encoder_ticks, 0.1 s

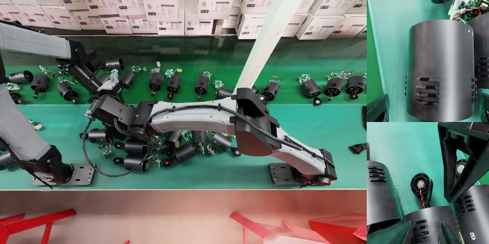R joints 79 150 129 -24 14 0, 173 247 65, 38 63 -68, 92 -37 17, 24. L joints -8 113 68 -63 33 95, 261 269 36, -33 -51 -80, -94 21 25, 79. Camera -84 -5 560, 46 0 -89, 0 -100 0
2942,3750,3519,1777,2209,2050,24,1958,3334,2827,1335,2428,3128,79

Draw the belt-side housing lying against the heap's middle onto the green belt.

2942,3761,3516,1770,2216,2058,24,1958,3347,2812,1341,2430,3129,80
